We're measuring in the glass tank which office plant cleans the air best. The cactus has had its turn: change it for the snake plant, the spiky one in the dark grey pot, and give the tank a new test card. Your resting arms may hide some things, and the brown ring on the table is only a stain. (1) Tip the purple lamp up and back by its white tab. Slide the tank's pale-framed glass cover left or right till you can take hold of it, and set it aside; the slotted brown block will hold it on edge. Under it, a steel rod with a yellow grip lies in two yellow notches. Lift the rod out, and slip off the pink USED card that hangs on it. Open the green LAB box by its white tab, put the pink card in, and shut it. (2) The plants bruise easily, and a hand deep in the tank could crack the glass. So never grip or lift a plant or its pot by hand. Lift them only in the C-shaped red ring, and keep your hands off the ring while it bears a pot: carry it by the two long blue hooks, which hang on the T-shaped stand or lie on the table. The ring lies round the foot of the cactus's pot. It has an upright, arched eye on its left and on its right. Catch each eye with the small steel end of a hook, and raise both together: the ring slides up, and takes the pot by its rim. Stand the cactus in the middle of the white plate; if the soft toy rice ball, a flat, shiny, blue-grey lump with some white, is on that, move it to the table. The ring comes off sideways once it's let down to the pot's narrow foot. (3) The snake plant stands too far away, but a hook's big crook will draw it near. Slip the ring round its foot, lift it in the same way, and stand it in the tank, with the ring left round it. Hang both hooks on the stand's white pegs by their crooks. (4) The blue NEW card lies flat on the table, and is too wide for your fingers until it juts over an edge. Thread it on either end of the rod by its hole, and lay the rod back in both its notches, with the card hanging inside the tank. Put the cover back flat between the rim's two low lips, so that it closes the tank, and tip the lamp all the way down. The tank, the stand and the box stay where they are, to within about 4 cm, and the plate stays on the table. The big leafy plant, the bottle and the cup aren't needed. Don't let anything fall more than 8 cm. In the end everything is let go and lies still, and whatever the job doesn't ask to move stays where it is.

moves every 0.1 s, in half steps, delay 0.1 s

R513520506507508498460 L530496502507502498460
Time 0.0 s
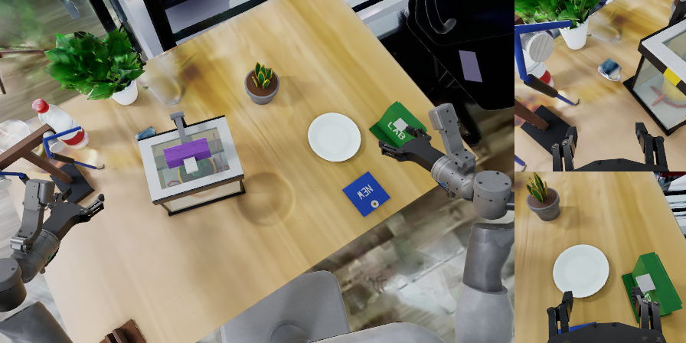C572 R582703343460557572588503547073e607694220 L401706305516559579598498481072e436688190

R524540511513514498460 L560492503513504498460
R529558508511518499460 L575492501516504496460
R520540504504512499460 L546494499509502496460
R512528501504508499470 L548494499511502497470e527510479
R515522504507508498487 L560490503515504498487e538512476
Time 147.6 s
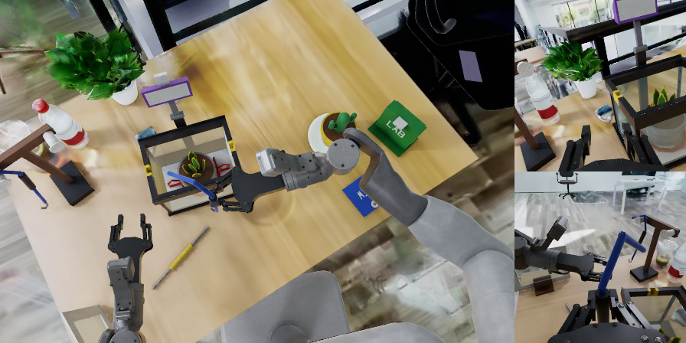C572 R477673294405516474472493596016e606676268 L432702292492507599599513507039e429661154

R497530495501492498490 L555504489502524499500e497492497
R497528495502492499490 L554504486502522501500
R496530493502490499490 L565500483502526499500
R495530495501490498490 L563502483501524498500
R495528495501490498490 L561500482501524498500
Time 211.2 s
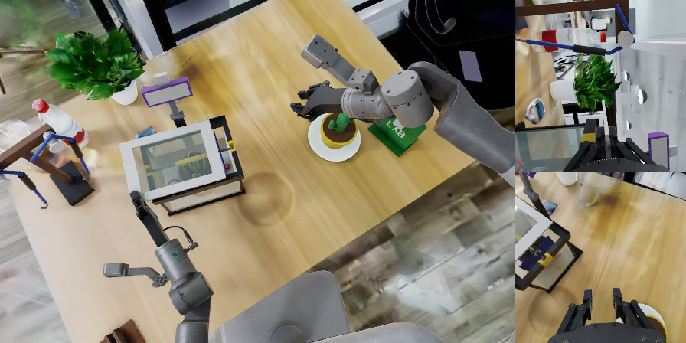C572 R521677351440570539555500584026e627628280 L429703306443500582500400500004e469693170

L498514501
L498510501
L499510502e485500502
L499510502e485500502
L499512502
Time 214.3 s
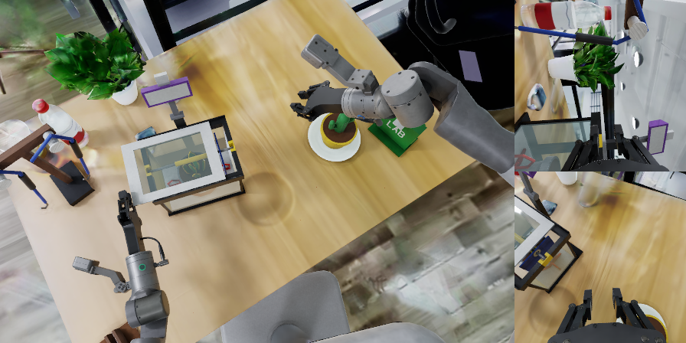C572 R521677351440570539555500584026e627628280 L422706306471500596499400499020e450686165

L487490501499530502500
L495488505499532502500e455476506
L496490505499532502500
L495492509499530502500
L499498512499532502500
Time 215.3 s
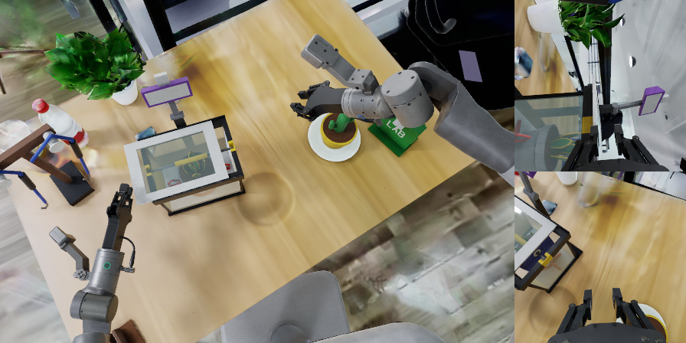C572 R521677351440570539555500584026e627628280 L426704310512500599500400500020e433678169

L529500508
L521500506
L517500505
L515500506
L515500504
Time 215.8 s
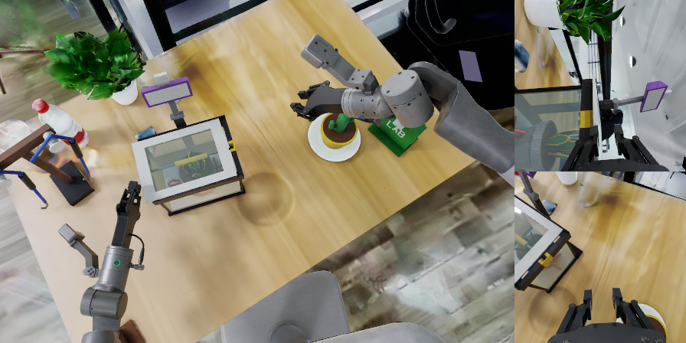C572 R521677351440570539555500584026e627628280 L430704311512500599500400500020e434680169

L515500504
L515502504
L512502503
L508500502
L504500501
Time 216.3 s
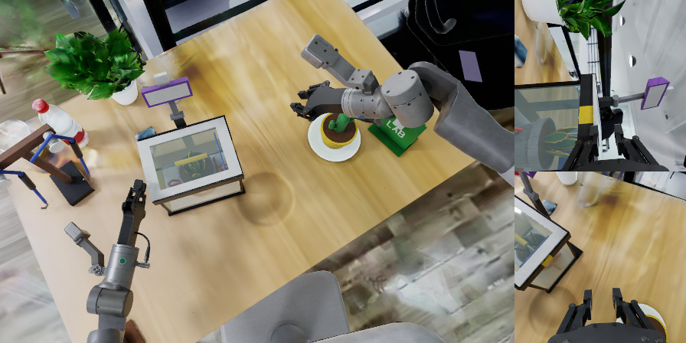C572 R521677351440570539555500584026e627628280 L433704312512500599500400500020e435680170

hold
hold
hold
L487480502502504507480
L474458503504508514480
L477448516507512525490
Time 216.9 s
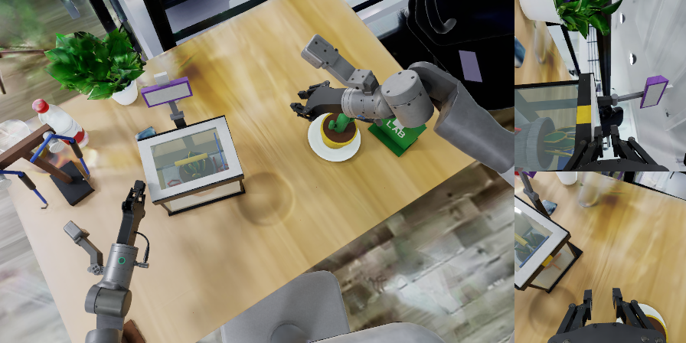C572 R521677351440570539555500584026e627628280 L432702312514500599503400500005e434680170

L494452529508516531500
L500456535507518533500
L502458536508520531500
L500458535508518531500
L500458535508518531500
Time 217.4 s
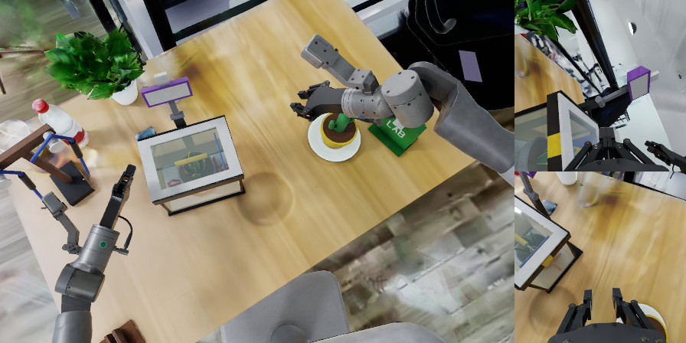C572 R521677351440570539555500584026e627628280 L432691319529500596529405491000e424674178

L503456534510518532500
L500456535509518534500
L500456535507518533500
L498454537508518531500
L500456535508518531500
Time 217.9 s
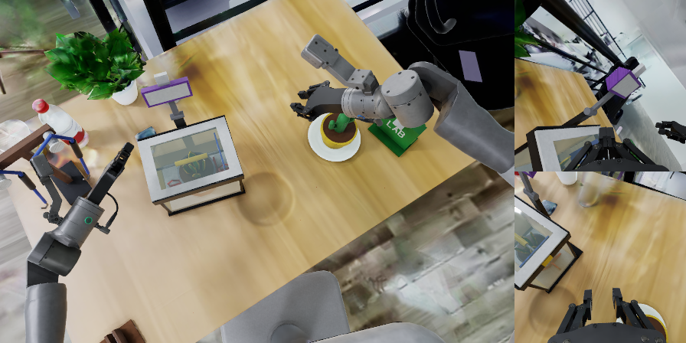C572 R521677351440570539555500584026e627628280 L433681328544504589553418478000e416669190

L498456537508518531500
L498454537508518531500
L498452537510516532500
L500450537510516530500
L500454535508518529500
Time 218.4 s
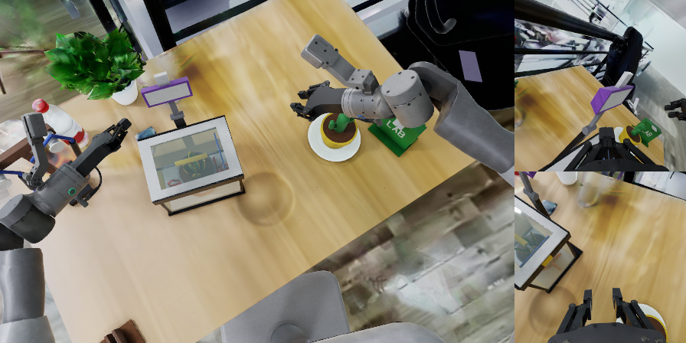C572 R521677351440570539555500584026e627628280 L434671337556513582569438463000e412663204

L503454540508518531500
L508454546508518531500
L519458556505516526500
L528466562504512524500
L527472551503510518500
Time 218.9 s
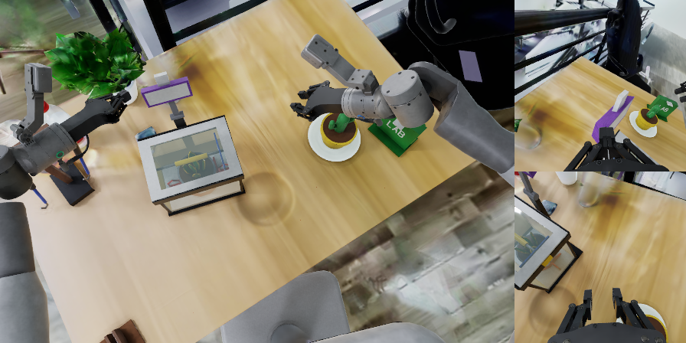C572 R521677351440570539555500584026e627628280 L437663348563526573577461449000e412656222

L527482545502510515500
L525494545501508513500
L528494541501506511500
L518496530502504509500
L515504521
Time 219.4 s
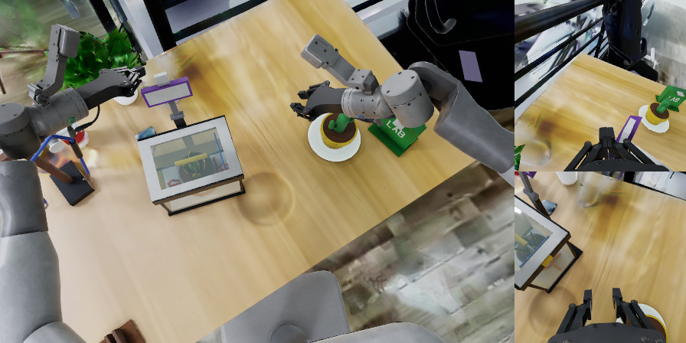C572 R521677351440570539555500584026e627628280 L444660359564534569577472443000e416651236

L513512514
L512516510
L508516509
L505518505
L505516505
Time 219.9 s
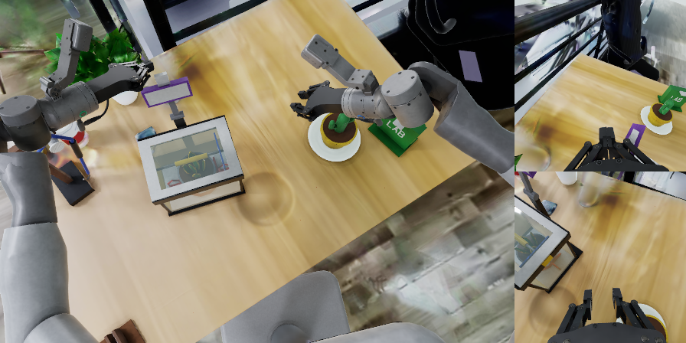C572 R521677351440570539555500584026e627628280 L447662362564534569577473442000e418651239

L505516505
L507516506
L503514503
L502510501
L502506501
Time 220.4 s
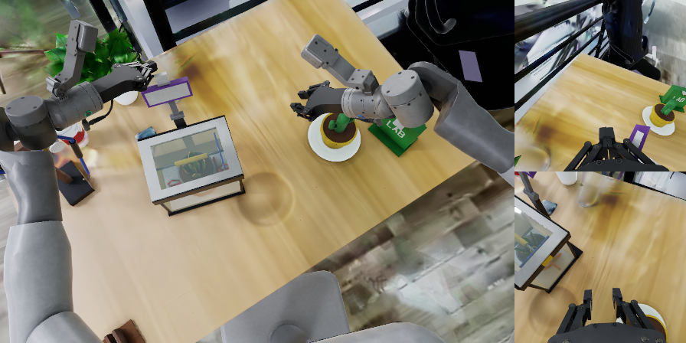C572 R521677351440570539555500584026e627628280 L448664363564534569577473442000e419651240

L502506501
L502504499
hold
hold
L510498474498502501500
L519492449
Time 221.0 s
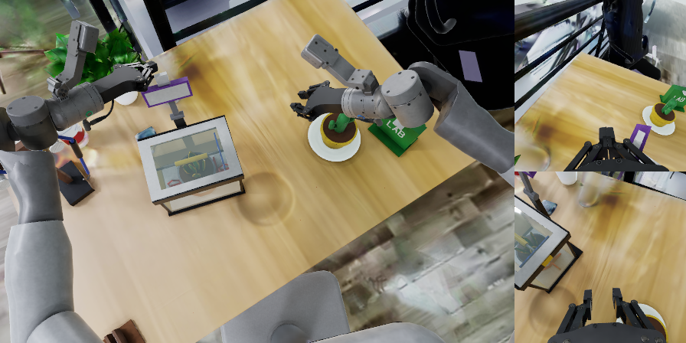C572 R521677351440570539555500584026e627628280 L448664363564535569577473442000e419652239

L523492434498502501500
L525494428498504501500
L518498451
L518506451497502503500
L518514438
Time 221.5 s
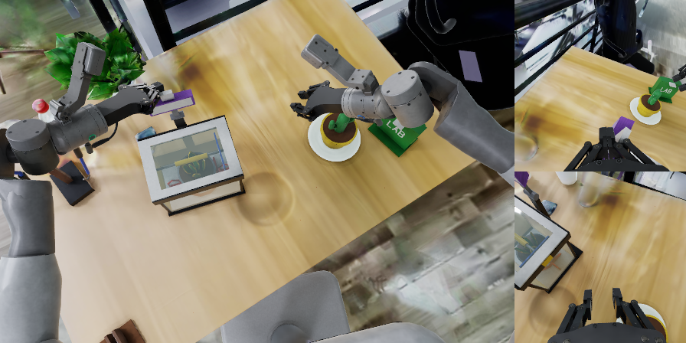C572 R521677351440570539555500584026e627628280 L453663349564537567577473441000e413655227

L514512452498502501500
L511522453495502503500e494512463
L516526444495502503500
L511522455
L510530459497502503500
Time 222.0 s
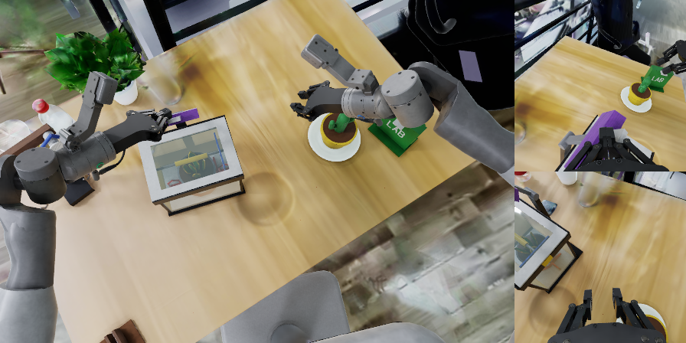C572 R521677351440570539555500584026e627628280 L457667336564540565576474441000e410657216

L512538451497500503500
L509532461
L509540463495502503500
L510548459
L507542469
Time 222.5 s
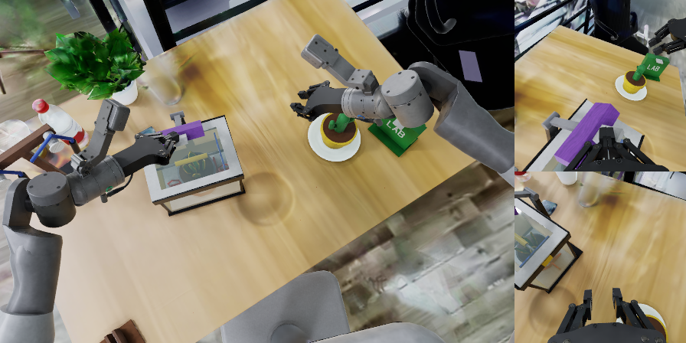C572 R521677351440570539555500584026e627628280 L460675327564543564576474441000e409657207

L506548473495502503500
L506556473496502505500
L505546476e503510482
L503544482495500503500e506514487
L504546487
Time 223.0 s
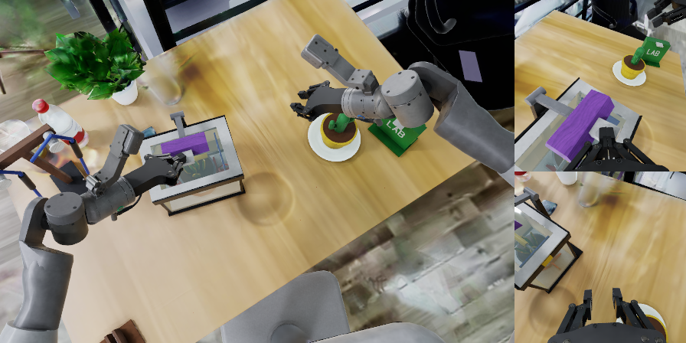C572 R521677351440570539555500584026e627628280 L462685320564546562576475440000e408657201

L503536490
L502534492496502501500
L499534496
L499526496
L499514498
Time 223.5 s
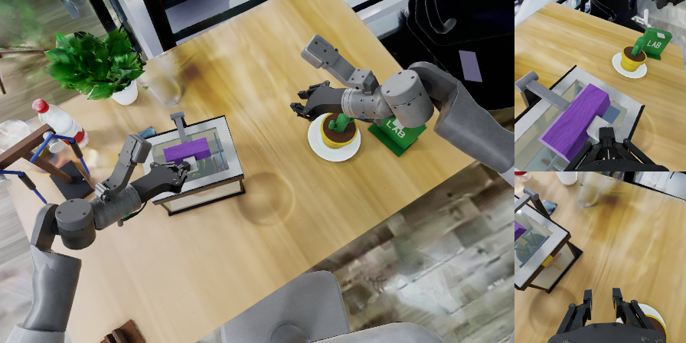C572 R521677351440570539555500584026e627628280 L463694318564547561576475440000e409659199

L499506498
L499482498
L497456497
L495462503
L495484505
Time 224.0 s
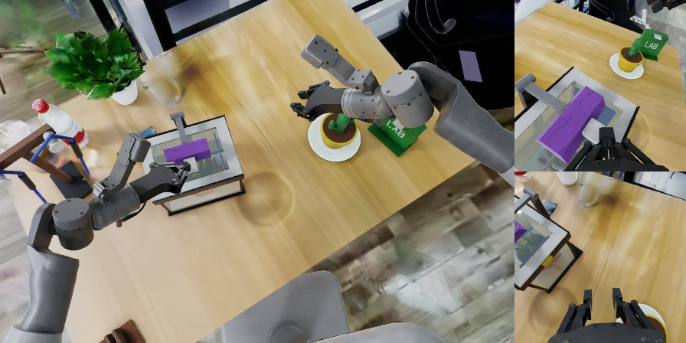C572 R521677351440570539555500584026e627628280 L463690318564547560575474440000e409658199

hold
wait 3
L497486474499500502540
L497474445499500502540
L500480450499500502531
L500486448498500501512
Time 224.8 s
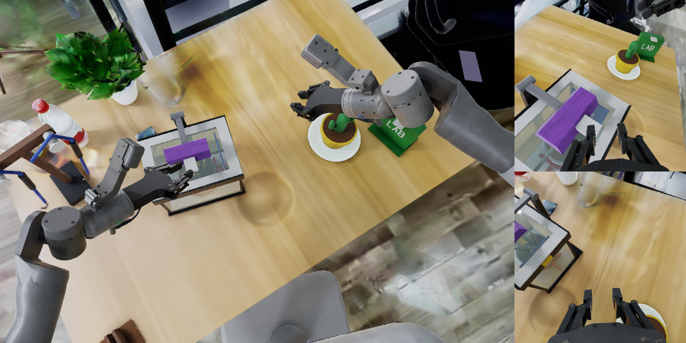C572 R521677351440570539555500584026e627628280 L462686313564547561576475440028e407653194

L501482446
L500486448
L501500467
L499512468496504507500e517590461
L502500470e524668438
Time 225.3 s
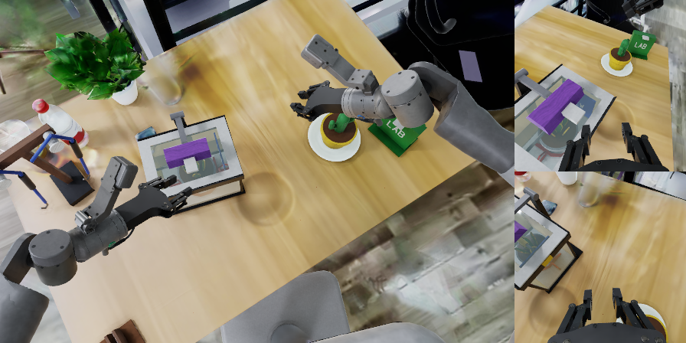C572 R521677351440570539555500584026e627628280 L462681302563548561576475441040e403622188

L508482473e529682435
L512478474e532686438
L511478476e534688441
L510480478e536690446
L508480479e538690448
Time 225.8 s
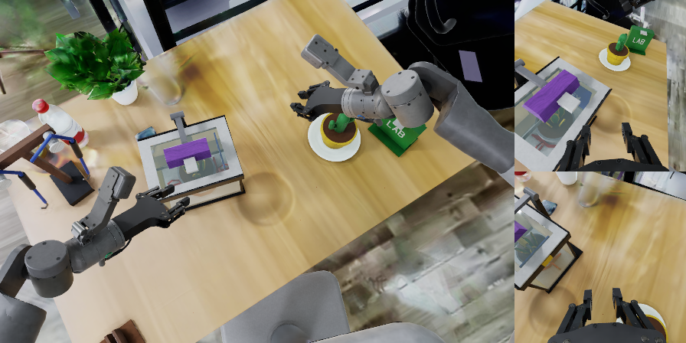C572 R521677351440570539555500584026e627628280 L461681298563549560576475441040e404624183

L509480482e538688453
L511480482e539686459
L512482487e538676467
L516484494e535662479
L523484500504504495500e529642492
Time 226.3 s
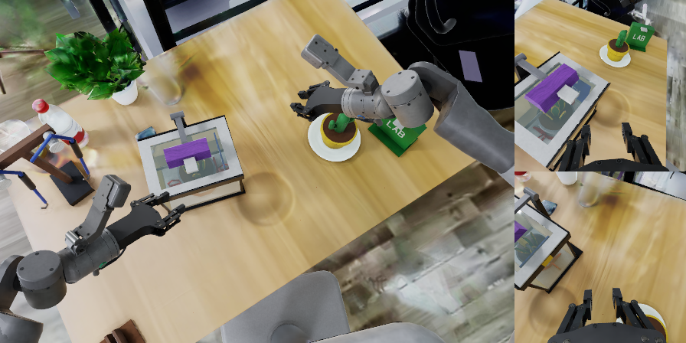C572 R521677351440570539555500584026e627628280 L459680294562551560577476442040e406631176

L531482507504504493500e524612505
L529482508504504495500e516576511
L513488504e511542505
Le508528500
Le508528500
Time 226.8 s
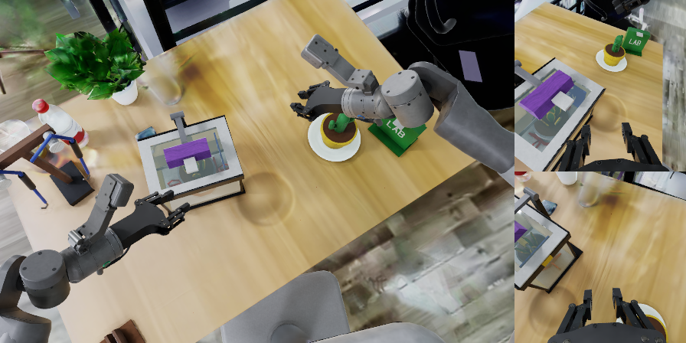C572 R521677351440570539555500584026e627628280 L462678294563548561576475441040e408645176

Le508526500
Le508526500
Le508526500
Le508526500
Le508526500
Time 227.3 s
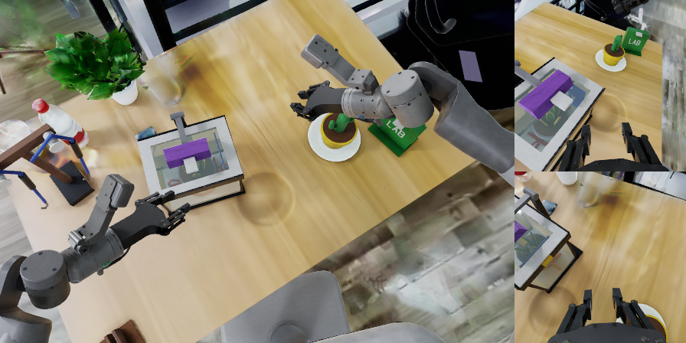C572 R521677351440570539555500584026e627628280 L462678294563548560576475440040e409645175

Le508526500
Le508526500
Le508526500
Le508526500
Le508526500
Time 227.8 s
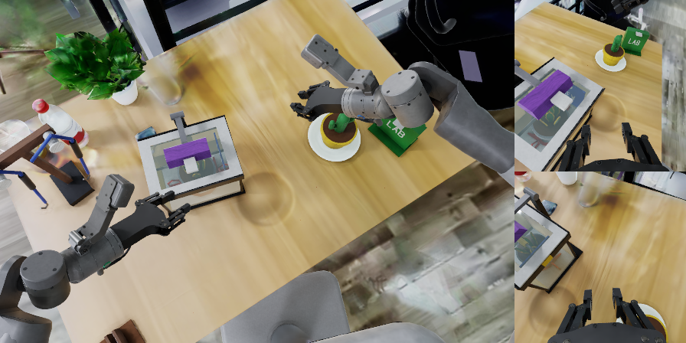C572 R521677351440570539555500584026e627628280 L462678294563548560576474440040e409645175

Le508526500
Le508526500
Le508526500
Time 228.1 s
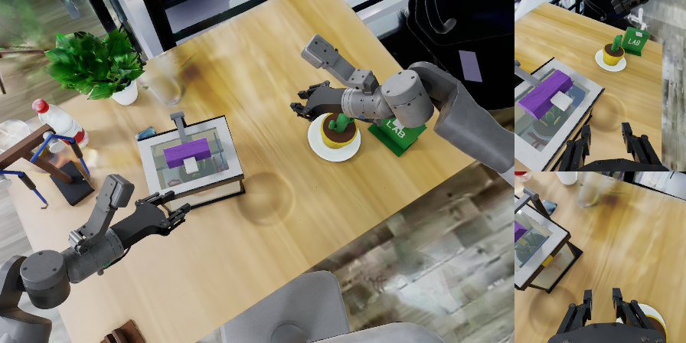C572 R521677351440570539555500584026e627628280 L462678294563548560576474440040e409645175

Le508526500
Le508526500
done
